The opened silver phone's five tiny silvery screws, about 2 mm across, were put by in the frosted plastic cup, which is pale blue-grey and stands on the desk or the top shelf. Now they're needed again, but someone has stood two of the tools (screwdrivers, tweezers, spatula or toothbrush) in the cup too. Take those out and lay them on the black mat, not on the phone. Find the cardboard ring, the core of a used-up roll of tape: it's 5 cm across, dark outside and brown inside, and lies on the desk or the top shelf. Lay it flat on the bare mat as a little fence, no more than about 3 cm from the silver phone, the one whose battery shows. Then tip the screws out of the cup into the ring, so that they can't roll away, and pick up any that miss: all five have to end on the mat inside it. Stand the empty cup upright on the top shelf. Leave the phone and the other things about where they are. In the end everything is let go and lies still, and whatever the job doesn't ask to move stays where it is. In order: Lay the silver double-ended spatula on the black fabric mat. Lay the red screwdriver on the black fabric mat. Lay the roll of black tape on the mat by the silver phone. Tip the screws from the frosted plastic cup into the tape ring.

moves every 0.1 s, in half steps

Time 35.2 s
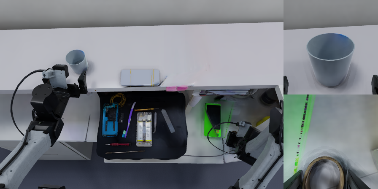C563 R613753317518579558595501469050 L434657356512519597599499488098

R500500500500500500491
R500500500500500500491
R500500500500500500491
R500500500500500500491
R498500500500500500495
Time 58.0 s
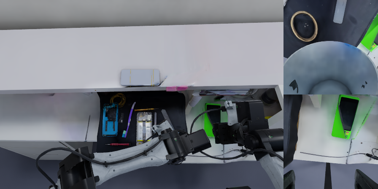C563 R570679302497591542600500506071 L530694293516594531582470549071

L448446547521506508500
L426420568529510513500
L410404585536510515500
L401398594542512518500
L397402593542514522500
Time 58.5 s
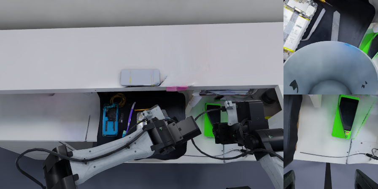C563 R570679302497591542600500506071 L519680306512588547586467540071

L394406591543516526500
L392408589543516530500
L388412589543516532500
L392412591545516530500
L399424580541516528500
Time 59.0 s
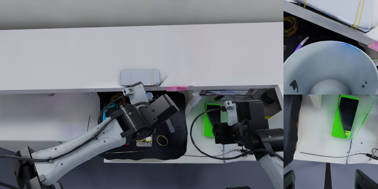C563 R570679302497591542600500506071 L501664324506573568592470525071

L408436565535514529500
L415446555531514529500
L435464537520510524500
L435468537520510524500
L434466545524510522500
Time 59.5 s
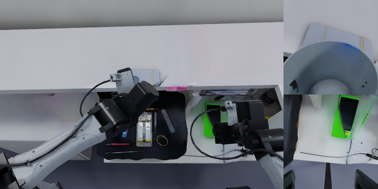C563 R570679302497591542600500506071 L490655336503560580596476514071

L421462552526510524500
L433470535518508522500
L433476533518508524500
L432482541522510522500
L423484550527510526500
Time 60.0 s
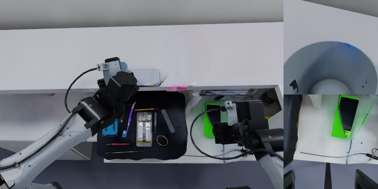C563 R570679302497591542600500506071 L479649347501545589598481509071

L421498550525512528500
L428512547523516530500
L434524545519518530500
L445536538515518529500
L459540530511518525500
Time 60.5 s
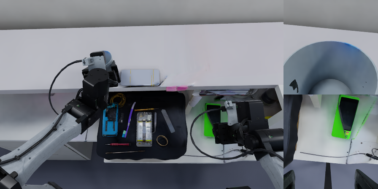C563 R570679302497591542600500506071 L464650360498527596600491504071

L472544523506516522500
L485542514502514516500
L493550509497512514500
L495548507497510510500
L492546505499508508500
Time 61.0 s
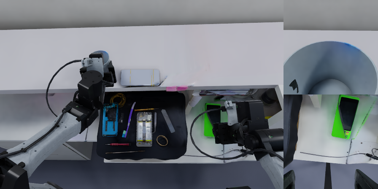C563 R570679302497591542600500506071 L461654363500523597600498500071

L492544503499508506500
L494540501497508506500
L494534501496506504500
L496532500498506504500
L496534500498506502500
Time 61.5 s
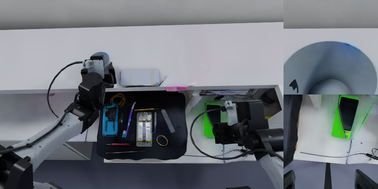C563 R570679302497591542600500506071 L461658365501522598600499499071

L494538501498506502500
L494534499498506502500
L494526497496506502500
L495520494496504504500
L495518494498504504500
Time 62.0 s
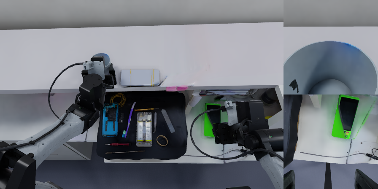C563 R570679302497591542600500506071 L461660365502521598600498499071

L495518494498504504500
L495518494496504502500
L496516496
L498506498
L498504498
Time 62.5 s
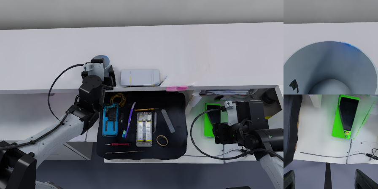C563 R570679302497591542600500506071 L461662365503523597600499497071

hold
L500500498500502500528
L500498498500500500528
L500496498502500500514
L500494500
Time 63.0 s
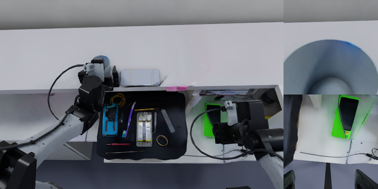C563 R570679302497591542600500506071 L461663364503523597600500497098

L498494500
L498496500
L496490484
L495486470
L495472446
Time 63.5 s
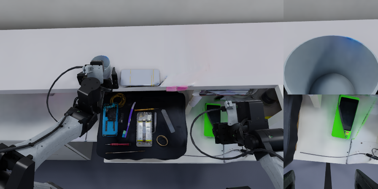C563 R570679302497591542600500506071 L460663362503524597600500496098

L495462430
L500458420
L498458420
L498468438
L496474456502494498500
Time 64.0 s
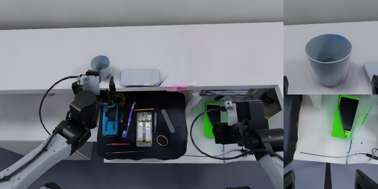C563 R570679302497591542600500506071 L460655347506522597600501494098

L496490476500494498500
L497498488498494498500
L497502494
L499500494
L502498496
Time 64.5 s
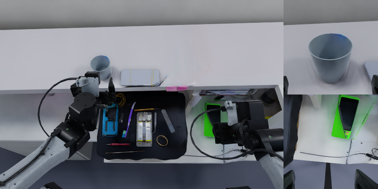C563 R570679302497591542600500506071 L459655346504523597600501496098

L502498496
L500496496
L500494498
L500494498
L500494500
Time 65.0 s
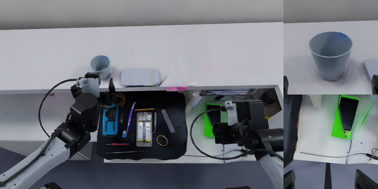C563 R570679302497591542600500506071 L459655345503523597600500497098

L500494500
L500496500
L500496502
hold
hold
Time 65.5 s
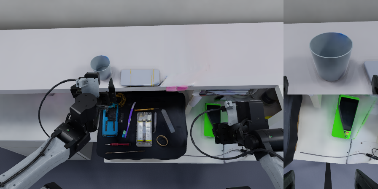C563 R570679302497591542600500506071 L459655345503523597600500497098

hold
hold
hold
hold
hold
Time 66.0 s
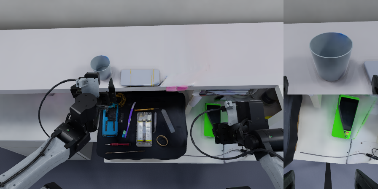C563 R570679302497591542600500506071 L459655345503523597600500497098

hold
hold
hold
hold
hold
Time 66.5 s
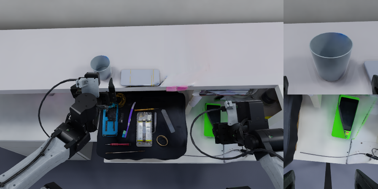C563 R570679302497591542600500506071 L459655345503523597600500497098

done
